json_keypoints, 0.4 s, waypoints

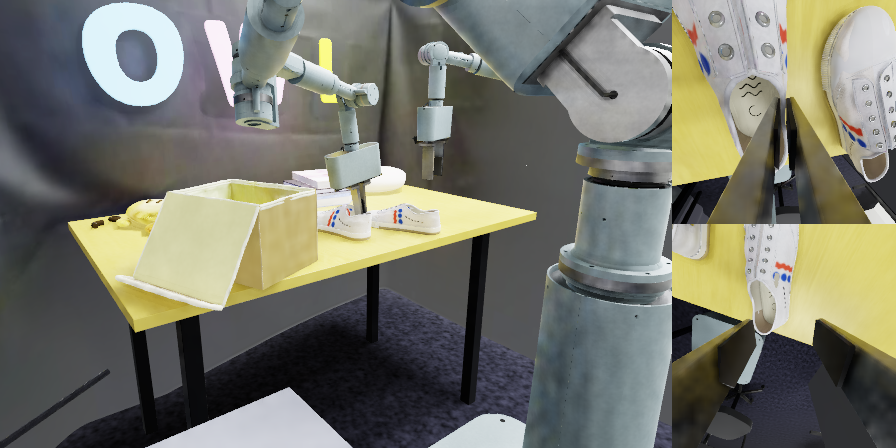R 388 -282 163, 0 0 -100, 37 -93 0, 59. L 473 -103 62, -1 -17 -99, -1 -99 17, 5. Camera -455 654 364, 78 -57 -27, -59 -81 -1
{"right": {"points": [388.3, -282.2, 283.0, 373.9, -245.5, 163.0, 403.0, -319.2, 163.1]}, "left": {"points": [474.0, -82.6, 179.7, 472.9, -115.4, 63.6, 473.0, -90.9, 59.4]}}

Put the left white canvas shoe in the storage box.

{"right": {"points": [385.5, -232.4, 267.0, 369.8, -195.5, 147.3, 400.1, -267.7, 146.7]}, "left": {"points": [470.3, -58.3, 259.7, 465.3, -86.8, 142.9, 464.6, -67.1, 139.8]}}
